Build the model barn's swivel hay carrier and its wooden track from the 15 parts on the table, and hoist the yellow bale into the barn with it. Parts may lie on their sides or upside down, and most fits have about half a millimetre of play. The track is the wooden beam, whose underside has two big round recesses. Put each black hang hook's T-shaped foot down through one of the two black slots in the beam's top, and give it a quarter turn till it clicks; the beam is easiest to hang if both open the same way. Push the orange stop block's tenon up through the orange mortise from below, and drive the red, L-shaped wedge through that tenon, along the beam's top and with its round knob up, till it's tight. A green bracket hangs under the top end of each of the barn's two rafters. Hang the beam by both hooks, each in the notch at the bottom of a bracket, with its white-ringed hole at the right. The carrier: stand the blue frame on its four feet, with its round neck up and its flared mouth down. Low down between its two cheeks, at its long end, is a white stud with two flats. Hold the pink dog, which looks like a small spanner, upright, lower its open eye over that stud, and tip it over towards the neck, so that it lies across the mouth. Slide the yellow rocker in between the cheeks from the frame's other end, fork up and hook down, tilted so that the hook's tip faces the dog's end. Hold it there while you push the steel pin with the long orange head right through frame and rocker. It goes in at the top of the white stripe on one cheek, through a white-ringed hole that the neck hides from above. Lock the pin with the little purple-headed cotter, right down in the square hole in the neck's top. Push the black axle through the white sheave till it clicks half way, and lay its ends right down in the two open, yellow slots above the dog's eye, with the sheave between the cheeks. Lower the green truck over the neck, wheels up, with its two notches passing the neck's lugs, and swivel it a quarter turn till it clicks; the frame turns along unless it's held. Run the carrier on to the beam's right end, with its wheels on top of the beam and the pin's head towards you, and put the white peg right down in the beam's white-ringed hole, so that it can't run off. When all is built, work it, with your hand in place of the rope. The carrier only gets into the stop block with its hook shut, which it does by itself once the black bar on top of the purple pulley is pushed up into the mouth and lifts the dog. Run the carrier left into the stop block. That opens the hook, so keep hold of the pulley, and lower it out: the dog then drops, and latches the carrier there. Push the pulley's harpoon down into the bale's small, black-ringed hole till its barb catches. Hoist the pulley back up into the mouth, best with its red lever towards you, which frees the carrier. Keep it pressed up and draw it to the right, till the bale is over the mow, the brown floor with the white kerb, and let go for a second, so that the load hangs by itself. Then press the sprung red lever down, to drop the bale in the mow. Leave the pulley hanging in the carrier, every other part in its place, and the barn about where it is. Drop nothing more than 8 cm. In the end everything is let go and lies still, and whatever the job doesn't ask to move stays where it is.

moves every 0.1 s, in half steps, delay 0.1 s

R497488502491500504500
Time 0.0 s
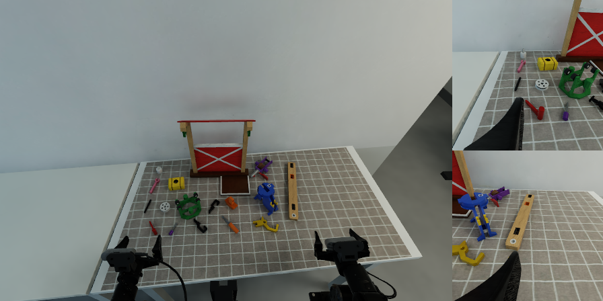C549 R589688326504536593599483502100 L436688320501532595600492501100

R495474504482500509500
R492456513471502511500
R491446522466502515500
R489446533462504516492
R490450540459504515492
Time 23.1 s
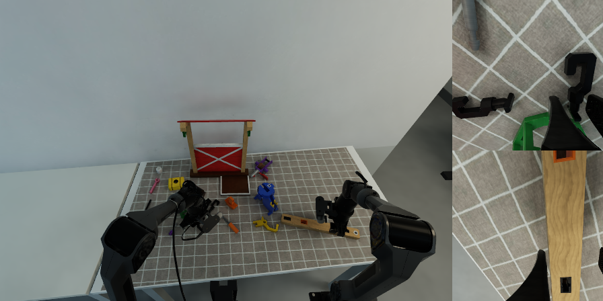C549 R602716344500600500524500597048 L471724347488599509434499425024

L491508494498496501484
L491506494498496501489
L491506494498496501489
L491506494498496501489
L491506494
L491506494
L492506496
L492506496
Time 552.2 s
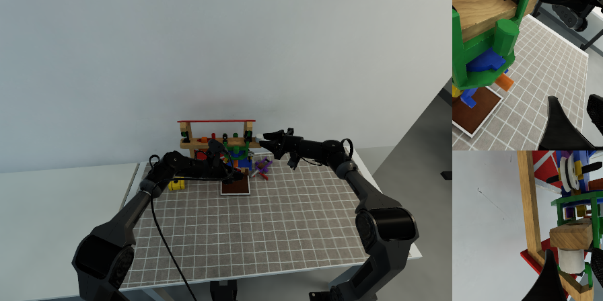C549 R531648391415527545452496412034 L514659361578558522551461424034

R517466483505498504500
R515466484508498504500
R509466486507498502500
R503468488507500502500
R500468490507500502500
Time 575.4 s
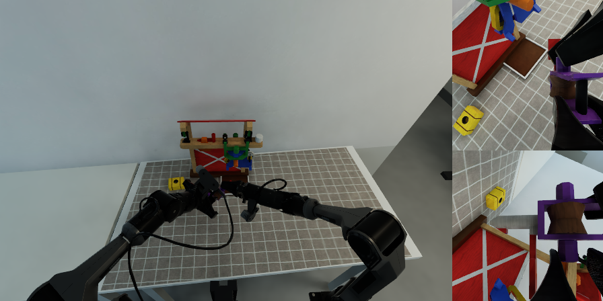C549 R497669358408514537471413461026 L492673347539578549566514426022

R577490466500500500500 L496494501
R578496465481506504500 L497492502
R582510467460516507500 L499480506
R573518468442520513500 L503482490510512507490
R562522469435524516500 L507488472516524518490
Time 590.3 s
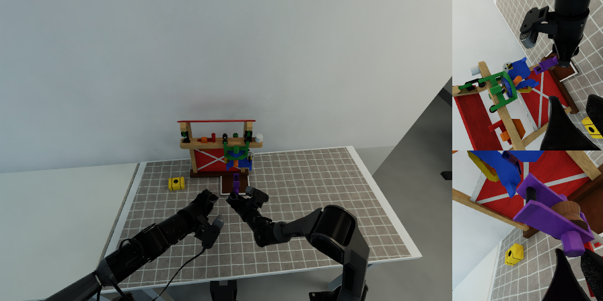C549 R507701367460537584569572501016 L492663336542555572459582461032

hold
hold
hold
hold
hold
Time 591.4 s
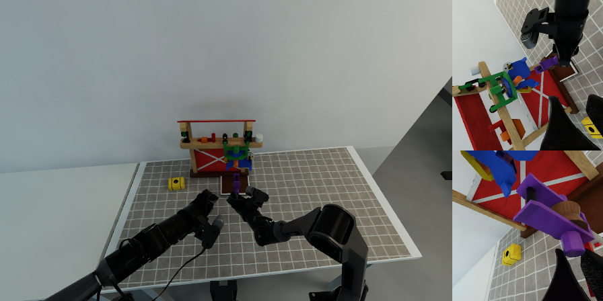C549 R508703368460538583570571501016 L492663336542555572459582461032

R493496520
R493496520
R493496520502500503490
R493498520
R493500520
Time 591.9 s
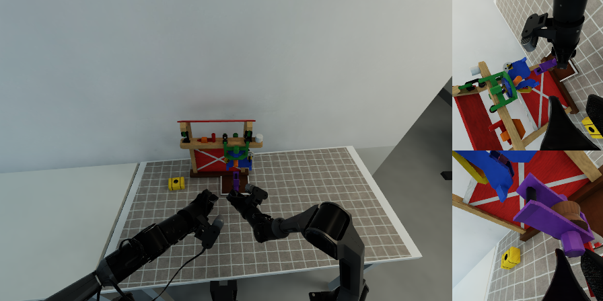C549 R507704371460538584570572501016 L492663336542555572459582461032

R493500520
R494500519502500503490
R495500516
R494502519
R494500519
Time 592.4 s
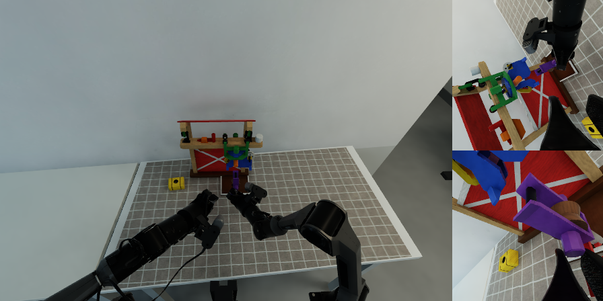C549 R507706374460538583569572501016 L492663336542555572459582461032

R495496521
R494494522
R494492522
R494492522
R495492521
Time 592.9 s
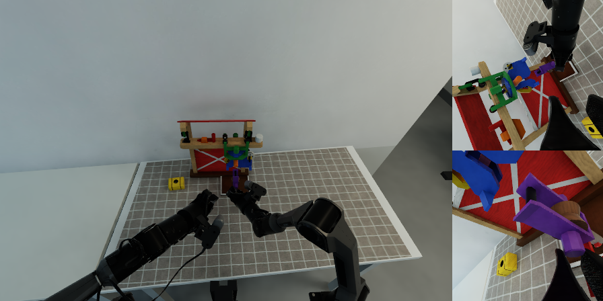C549 R507707377460537584569572501016 L492663336542555572459582461032

R495492521
R495492521
R495492524
R494492522
R494492522
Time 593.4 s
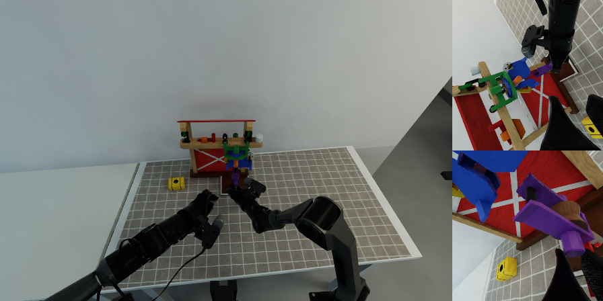C549 R507707381460537584569572501016 L492663336542555572459582461032

R495492521
R495492521
R495492516
R496492511
R496492508
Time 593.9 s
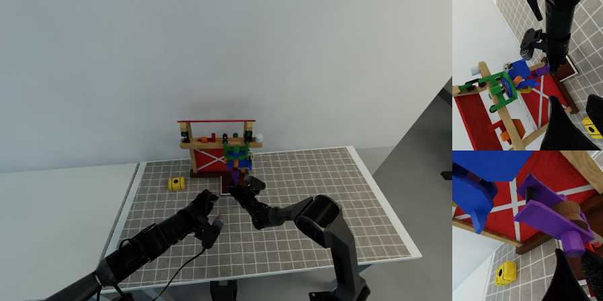C549 R506707384460537584569572501016 L492663336542555572459582461032

R495492506
R496492505
R496490505
R495490506
R496490505
R496490505
R495490506
R496490505
R496490505
R496490505
R496490505
R496490505
R496492505
R496494505
R500496503
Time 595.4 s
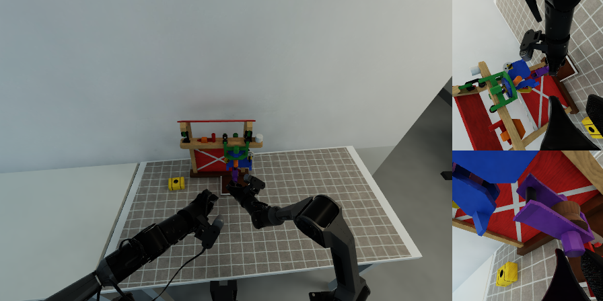C549 R506706384459537584569573502016 L492663336542555572459582461032

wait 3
R498490501
R498482501
R498476501
R498468501
R500466500
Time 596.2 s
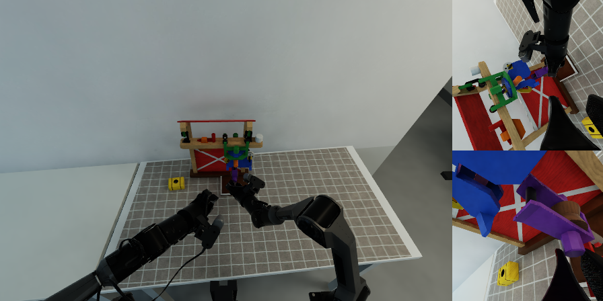C549 R506705384459537583569573501016 L492663336542555572459582461032

R500466500
R500468500
R500468500
R499470498
R499470498
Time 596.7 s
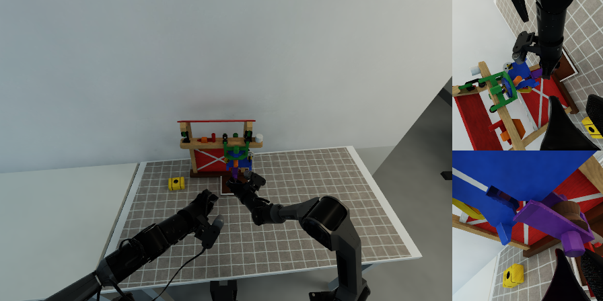C549 R506701384459537584569573501016 L492663336542555572459582461032

R497470500
R497472500
R496472498
R498472497
R497470500
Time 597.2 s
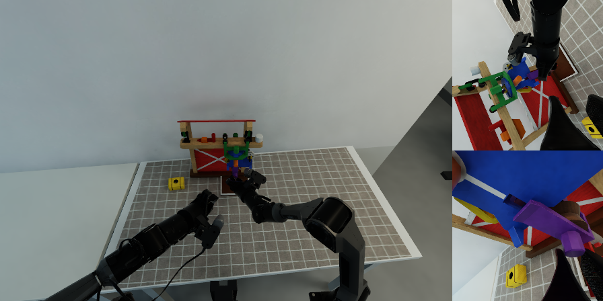C549 R506698384460538583569572501016 L492663336542555572459582461032

R497470500
R497474500
R497478500
R497482500
R497484500
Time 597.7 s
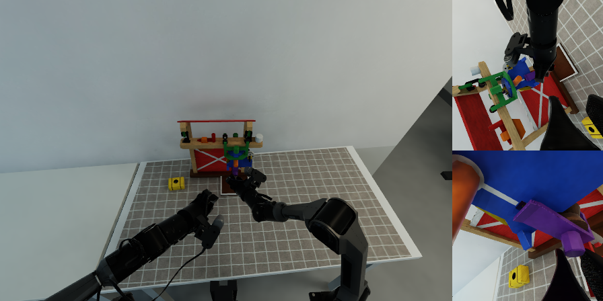C549 R506696384460538583569572501016 L492663336542555572459582461032

R479490498
R462496498
R448502496
R442502496
R442502496
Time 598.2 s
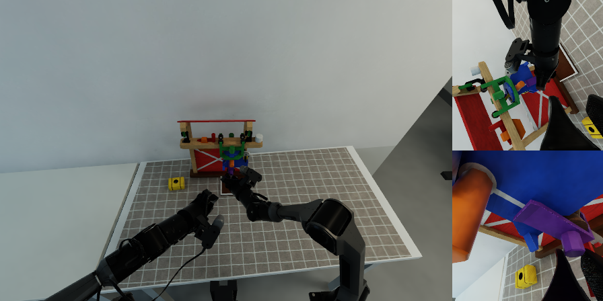C549 R500694384460536584568573501016 L492663336542555572459582461032

R443504497
R443504497
R443504497
R445504496
R448504496
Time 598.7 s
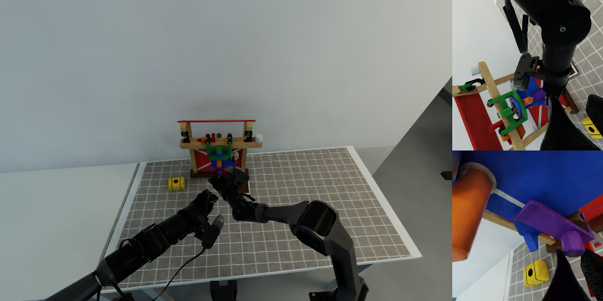C549 R489694384459536584568573501016 L492663336542555572459582461032

R459504498
R468504497
R473504497
R476504498
R473504497
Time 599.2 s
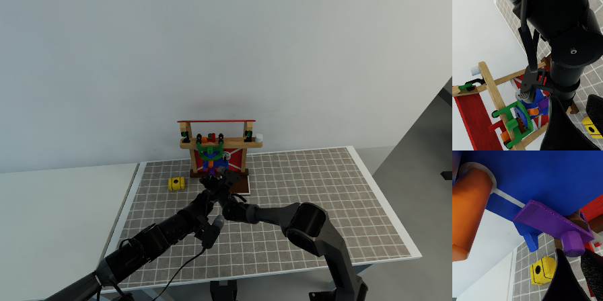C549 R482694383460536584568573501016 L492663336542555572459582461032

R473504497
R472504496
R472504496
R472504496
R474504495
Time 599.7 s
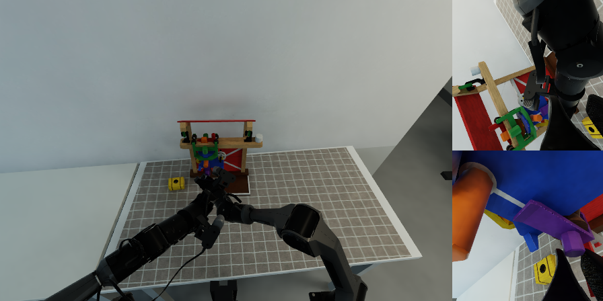C549 R477694383460536584568573501016 L492663336542555572459582461032

R479504495
R485506496
R488506494
R495506496
R500506497
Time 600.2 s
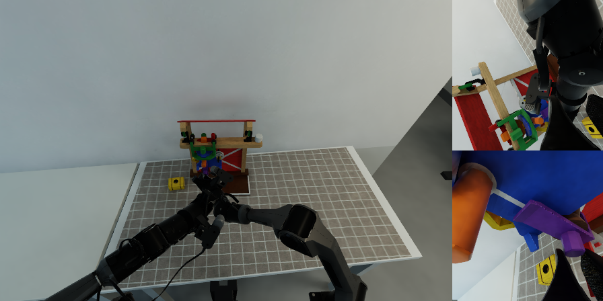C549 R476694384461536584567574500016 L492663336542555572459582461032

R506506498
R507506500
R506506498
R503506498
R503506498
R503506498
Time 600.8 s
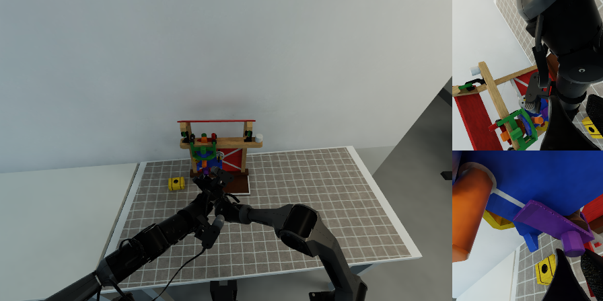C549 R476694384460536584568573501016 L492663336542555572459582461032

R503504498
R502506499
R502506499
R502506499
R502506499
R502504499
R502504499
R502504499
R502504499
R502504499
R502504499
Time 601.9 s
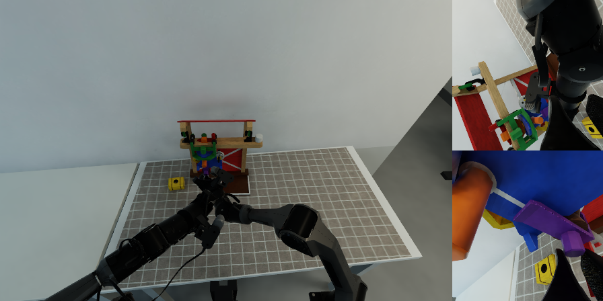C549 R476694384460536584568573502016 L492663336542555572459582461032

R500504497
R500504497
R500504500
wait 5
R499508498
R500514500
R502520499
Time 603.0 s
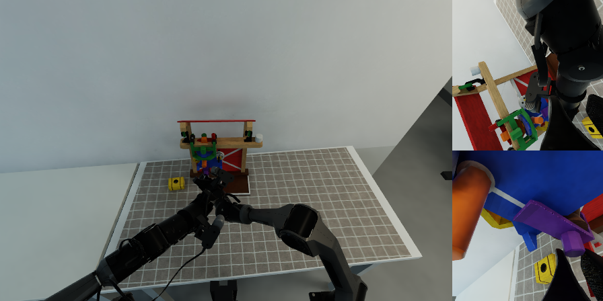C549 R476694384459536584568573502016 L492663336542555572459582461032

R503522500499502498490
R503528500
R506532501
R506528501
R508526501
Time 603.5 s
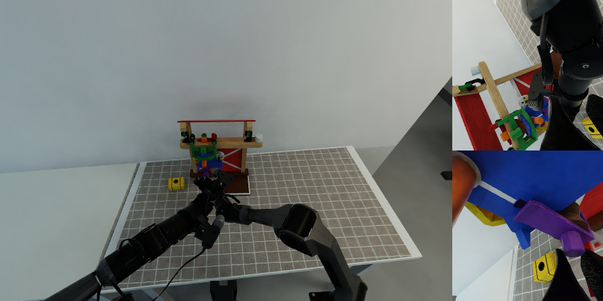C549 R476697383459536583568573502016 L492663336542555572459582461032

R508524501
R508522504
R508524504
R508526504
R508524504
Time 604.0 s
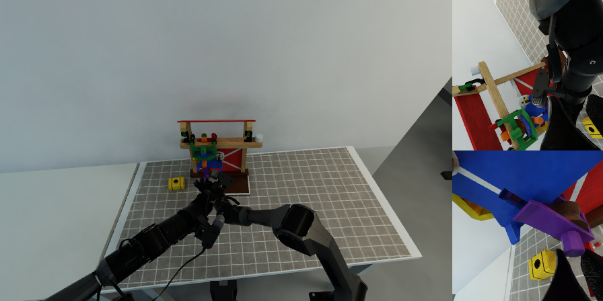C549 R476700383458537583568573502016 L492663336542555572459582461032

R508526504
R507526502
R507524502
R508524504
R508526504
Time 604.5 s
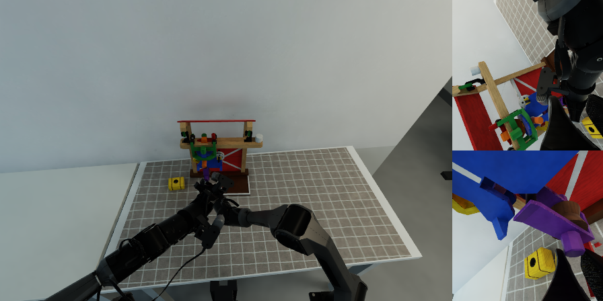C549 R476703383458537583568573502016 L492663336542555572459582461032

R508522504
R508524504
R508526504
R508524504
R508518504
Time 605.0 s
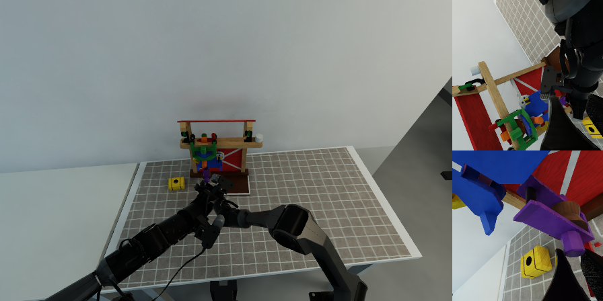C549 R476706383458537583568573502016 L492663336542555572459582461032

R508512504
R509510506
R508508504
R508510504
R508510504
R508510504
R508510504
R508510504
R505508504
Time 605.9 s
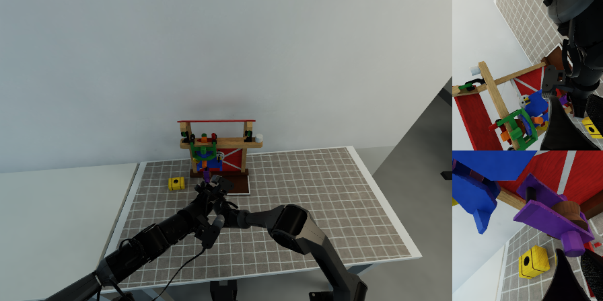C549 R477707383459537583568573502016 L492663336542555572459582461032

R504506502
hold
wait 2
L483510507490488493500
R501500502 L466520515481476487500
L448532521471460477500
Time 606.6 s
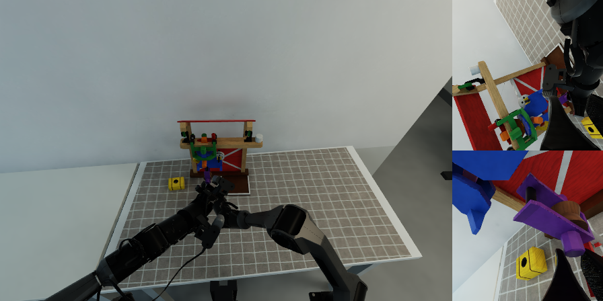C549 R477707383460536584569573502016 L491663336541556572460582459032

L438538524464450472500
L433544520462446469500
L430550517459444468500
L431552511459442465500
L432552508459442465500
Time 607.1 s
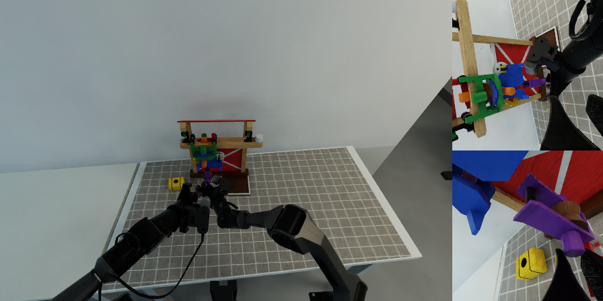C549 R477707383460536584569573502016 L479668341529564571495575434032

R498498474 L434554504462440466500
R498496450498498501490 L434552501462440466500
R498492427 L435552496464440465500
R492478412500498507490 L436552495465440463500
R467450418497496510490 L440552490465440463500
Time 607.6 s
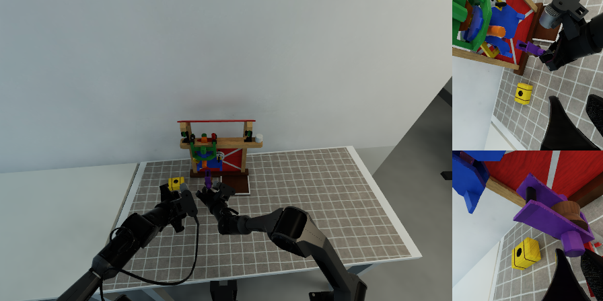C549 R478709376460538583570571501016 L466674342517574566541555427032

R444430427493494510490 L443550487468440464500
R420432469489488506490 L445548483468440464500
R403444507487482499490 L447548482468438464500
R395454533490474497490 L450546480470438463500
R399468545495468496490 L452546478471440464500
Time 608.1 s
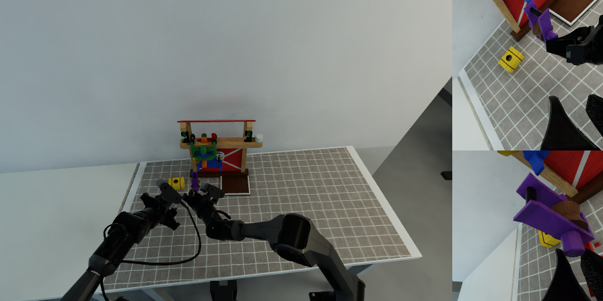C549 R465698368454540579567574502016 L455679341511581557579527446032

R408480550500464497490 L459544478473446467500
R412482550506462498490 L466540478476450471500
R427490546510464500490 L475536479479458475500
R439498542513468501490 L479534481482464479500
R457510526510476500490 L488528487488478487500
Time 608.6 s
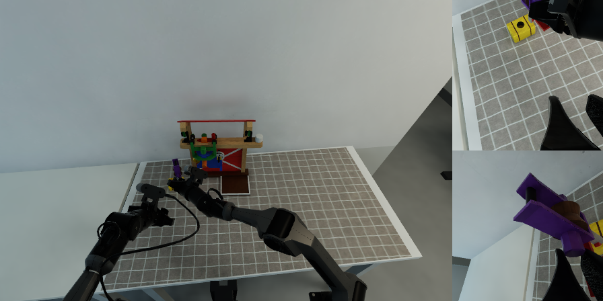C549 R448695380439539569566574516016 L448683338510586551597504475032

R472518513507484500490 L493524490490488493500
R484510502503490500490 L497520492492496496500
R485498493501492502490 L498518494493498498500
R487488492501494502490 L500518493493498498500
R488484494 L500518493493500500500
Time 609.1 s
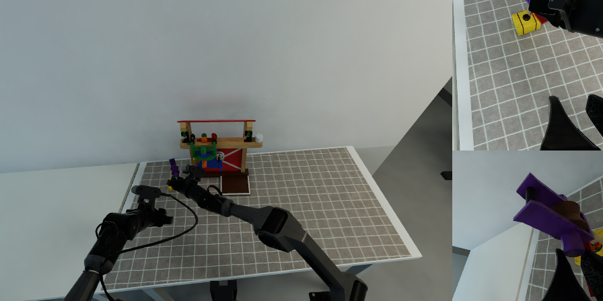C549 R446700384435538566565572523016 L447684338510586550598499482032

R490484493 L500518493493500500500
R490486493 L500518493493500500500
R490488493 L498518494
R490488493 L498518494
R490488493 L499516496
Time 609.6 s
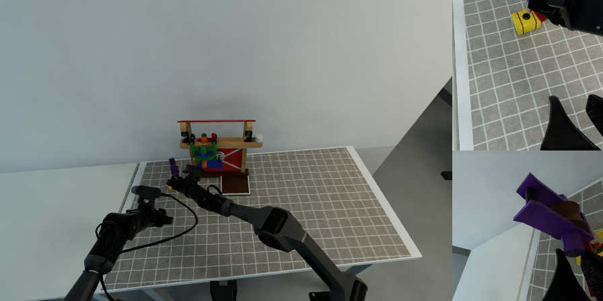C549 R446700384435537566565572524016 L447684338510586549598499482032

R490488493 L499518496
R491490492 L498518494
R492492493 L498516494
R492492493 L499516496
R492492493 L499518496
R492492493 L499516496
R492492493 L498516497
R492492493 L498516497
R492492493 L498516497
R492492493 L499516496
R492492493 L499516496
R492492493 L499514496
